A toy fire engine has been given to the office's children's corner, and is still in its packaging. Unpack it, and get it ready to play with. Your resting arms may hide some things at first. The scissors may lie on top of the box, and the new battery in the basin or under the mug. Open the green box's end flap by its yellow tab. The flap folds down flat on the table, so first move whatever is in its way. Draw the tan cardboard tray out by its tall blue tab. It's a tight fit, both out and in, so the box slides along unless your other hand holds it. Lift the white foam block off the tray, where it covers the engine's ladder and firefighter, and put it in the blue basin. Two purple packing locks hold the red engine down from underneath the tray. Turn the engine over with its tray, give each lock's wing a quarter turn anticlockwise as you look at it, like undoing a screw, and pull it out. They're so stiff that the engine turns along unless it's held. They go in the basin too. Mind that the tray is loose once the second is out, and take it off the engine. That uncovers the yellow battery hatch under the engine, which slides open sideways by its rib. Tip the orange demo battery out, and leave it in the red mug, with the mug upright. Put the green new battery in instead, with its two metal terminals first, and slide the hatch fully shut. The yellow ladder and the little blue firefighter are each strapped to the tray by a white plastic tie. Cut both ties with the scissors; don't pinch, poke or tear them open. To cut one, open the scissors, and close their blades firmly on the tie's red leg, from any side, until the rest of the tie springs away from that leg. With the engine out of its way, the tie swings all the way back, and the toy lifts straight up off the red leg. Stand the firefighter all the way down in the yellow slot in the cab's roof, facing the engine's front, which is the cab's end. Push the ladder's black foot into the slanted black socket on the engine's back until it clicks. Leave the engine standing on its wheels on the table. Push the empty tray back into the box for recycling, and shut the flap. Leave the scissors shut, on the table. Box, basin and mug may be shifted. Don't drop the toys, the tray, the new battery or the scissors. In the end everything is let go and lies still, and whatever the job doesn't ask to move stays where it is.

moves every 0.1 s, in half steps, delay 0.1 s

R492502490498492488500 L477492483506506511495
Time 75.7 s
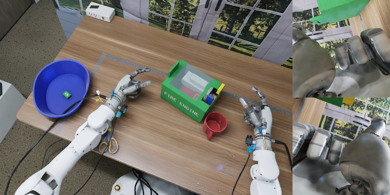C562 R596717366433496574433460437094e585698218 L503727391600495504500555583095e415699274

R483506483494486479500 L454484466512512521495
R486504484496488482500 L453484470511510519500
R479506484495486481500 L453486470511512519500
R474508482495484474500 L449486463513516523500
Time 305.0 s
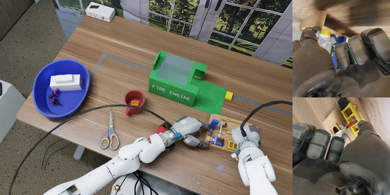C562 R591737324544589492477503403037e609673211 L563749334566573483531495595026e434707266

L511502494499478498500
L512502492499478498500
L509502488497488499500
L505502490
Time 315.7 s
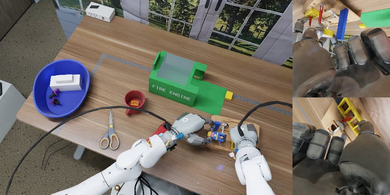C562 R591743326546588494478504403040e607676212 L559728331565576493531483594017e425706262

R502534495 L436498482520516508490
R502516495 L437500484517516507490
R502504499498500501460 L440504486515514507490
R502502499498500501460 L441502489515514507490
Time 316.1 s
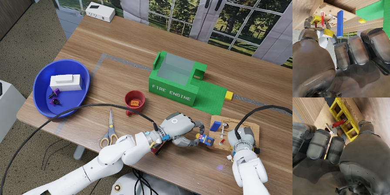C562 R591747325546588493478503402030e606677211 L546728328560580496542473587017e412701264

R504490499500500500473 L444502486513514508490
R504480499500502500473 L443502489513512506490
R498462501500502500473 L447502487512510504490
R493452505 L454504489510510505490
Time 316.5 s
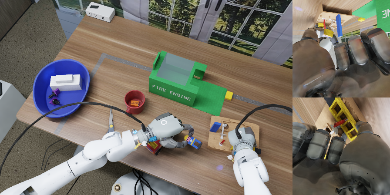C562 R591744324546589491478502403030e607676212 L535727326557582499551466579017e402695266

R494454506 L464504489508508504490
R498462505 L472502493505506502490
R501470502 L478504493503504503490
R503474503 L481504494503502503490
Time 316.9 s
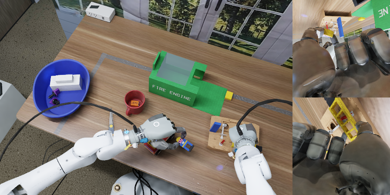C562 R590736325546589492478503403030e608675213 L530727324555584500555463575017e397691266

R504480501 L485502495503502501490
R503482501 L487504494503504501490
R503482501 L488504496
R503482501 L485506499501502502490
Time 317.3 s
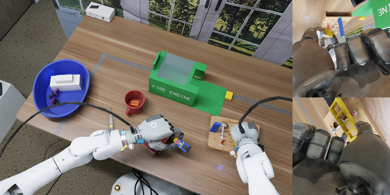C562 R590733325546589492477503403030e609673213 L527726323555584501557462573017e395689266

R504484501 L485506499
R502490499 L489506500
R502496499 L496508499
L497506499
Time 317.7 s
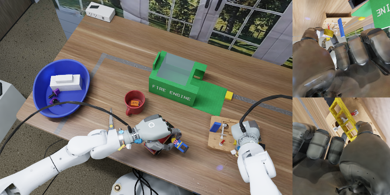C562 R590731325546589492478503403030e609672213 L526727323554584501558462572017e394688266

L497506499
L497506499
L497506499
L497506499
L497506499
L498504501
hold
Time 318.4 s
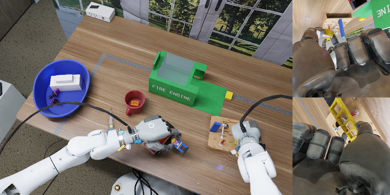C562 R590731325546589492477503403030e610672212 L525727323554584501558462572017e393687266

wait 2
R478480497502490506490 L480502497505504502490
R456460495505482513490 L459500491510510505490
R467462497505486509490 L464500494510508503490
R463468498503484509490 L464500494510506503490
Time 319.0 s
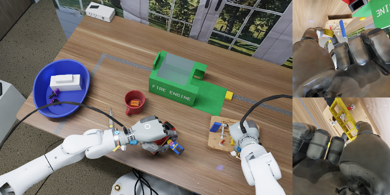C562 R585725324541591498485504401030e612668210 L520727322553585502562460568017e390683267

R445470494501478515490 L454500489510508503490
R442466498503474514490 L443498489510510505490
R442470499504476511490 L443498489510510505490
R444480499502478512490e499502498 L443500489510510503490
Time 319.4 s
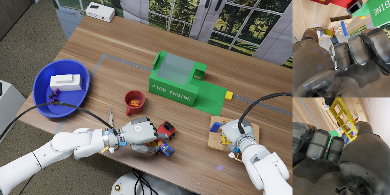C562 R573720323531595504501504400030e613664209 L510726320552585505567456561017e384676267

R442484499500478513490 L443502489510510503490
R446488503500478513490 L442502491510508503490
R448490504501478510490 L443500491510508503490
R448490504500478511490 L443502489508508504490
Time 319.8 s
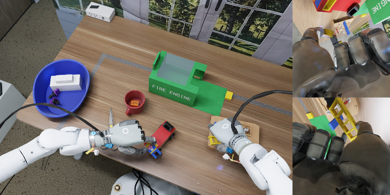C562 R561718323521597509517505402030e613665210 L499725317552585507571453553016e379668266

R446490503498480511490 L443502489508506504490e484482474
R446492504500480511490 L441504489507506502490e488494466
R444492503500478511490 L442500491506504500490
R444494503497478510490 L464500500
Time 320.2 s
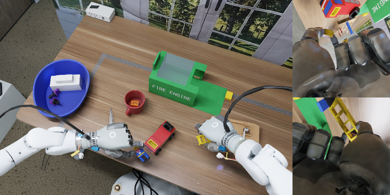C562 R549716323512599510532506405030e612667214 L488725315551585509574451546016e376664262

R444494505495480510490 L487502498
R444496505495480510490 Le503522484
R446496504495480510490 Le505526483
R444496505495480510490 L501498504
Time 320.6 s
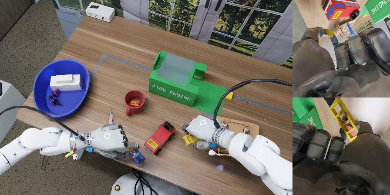C562 R537715323503600508545506411030e609671222 L486726314550586509574452546016e376664260

R444496505493480511490 L501496508
R444496505491480510490 L499500504
R447496506491480510490
R446498509491478512490
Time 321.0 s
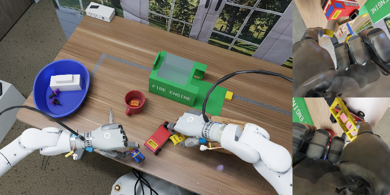C562 R525714324494600502557505418030e605673232 L486725315551586509574451546016e376665259

R446500511490478512490
R471502508492488507490 Le504512492
R476506511491490505490 Le504512492
R470508511490488508490
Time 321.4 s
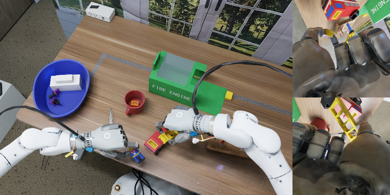C562 R517714325487599494566504425030e600674242 L486726314551586509574451546016e376666259

R465506510490488508490
R486506507493494505490
R490508508493494505490
R489512510493494505490
